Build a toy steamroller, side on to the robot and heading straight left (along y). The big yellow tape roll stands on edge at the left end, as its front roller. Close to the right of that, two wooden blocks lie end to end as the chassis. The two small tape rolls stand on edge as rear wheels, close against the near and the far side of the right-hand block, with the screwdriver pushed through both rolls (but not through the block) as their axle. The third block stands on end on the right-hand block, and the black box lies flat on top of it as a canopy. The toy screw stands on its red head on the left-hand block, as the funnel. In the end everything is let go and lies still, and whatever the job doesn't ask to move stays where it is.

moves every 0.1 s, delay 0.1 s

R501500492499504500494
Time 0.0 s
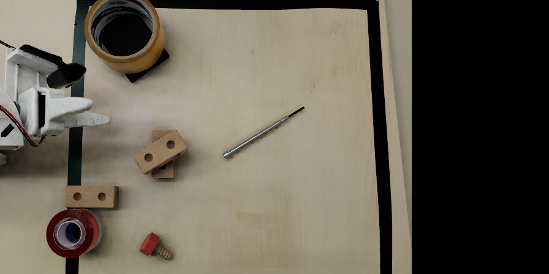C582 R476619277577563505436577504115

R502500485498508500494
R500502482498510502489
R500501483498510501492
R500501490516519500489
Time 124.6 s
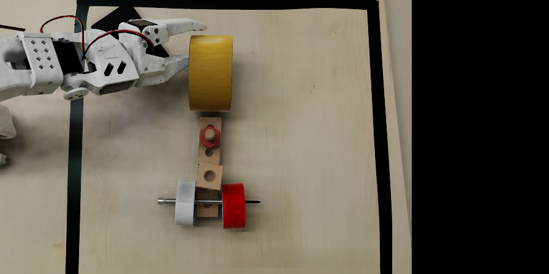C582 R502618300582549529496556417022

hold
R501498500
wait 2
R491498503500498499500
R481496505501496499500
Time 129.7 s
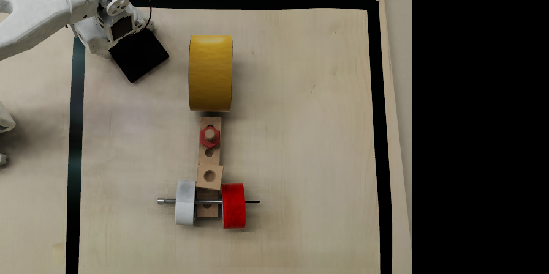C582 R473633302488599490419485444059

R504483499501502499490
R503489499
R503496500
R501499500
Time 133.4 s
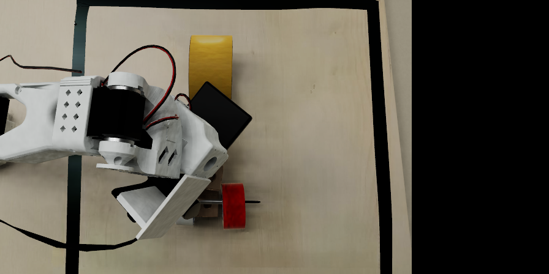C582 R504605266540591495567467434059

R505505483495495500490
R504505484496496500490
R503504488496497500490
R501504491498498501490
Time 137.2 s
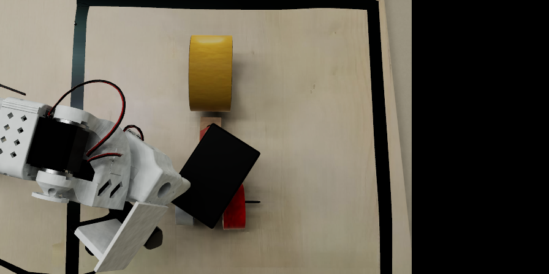C582 R494607260541590490572461442071

R491502502
R492502502
R492501502
R492501502
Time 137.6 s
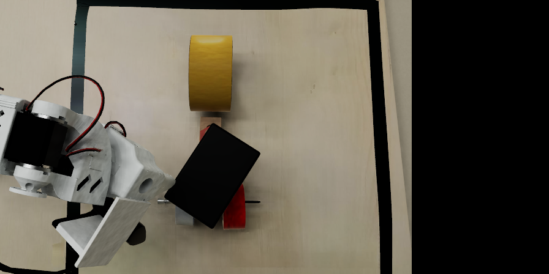C582 R490607260541590490572461442071

R492501501
R495502501
R498502501
hold
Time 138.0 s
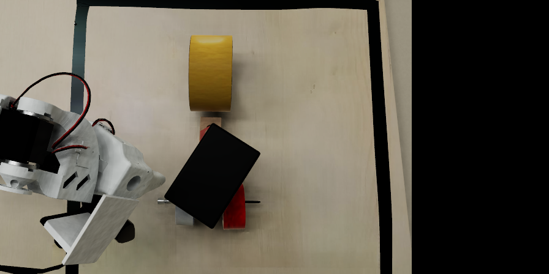C582 R488607261541590490572461442071

R499502500
hold
hold
hold
hold
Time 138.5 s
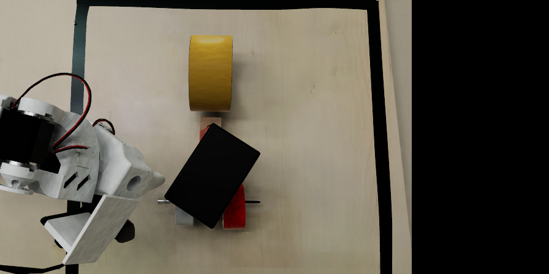C582 R488608261541591490572461442071

hold
hold
hold
hold
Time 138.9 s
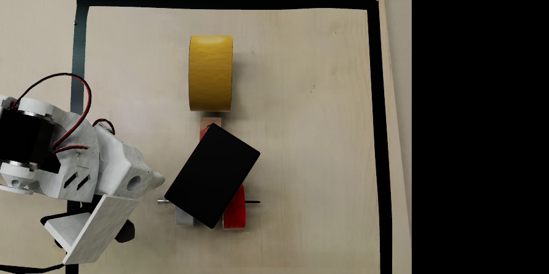C582 R488608261541591490572461442071

hold
hold
hold
hold
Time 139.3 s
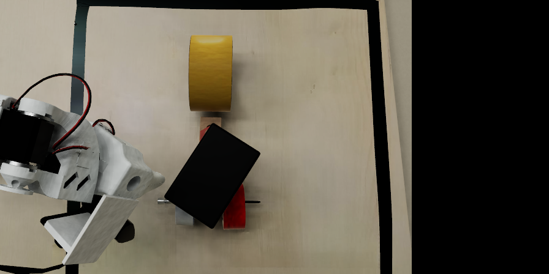C582 R488608261541591490572461442071

hold
hold
hold
hold
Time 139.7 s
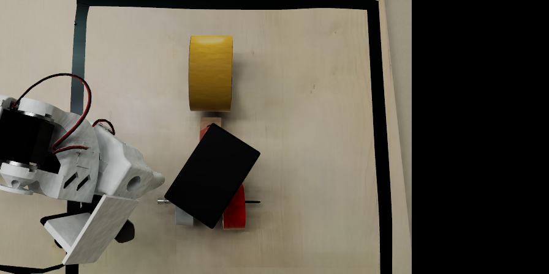C582 R488608261541591490572461442071

done
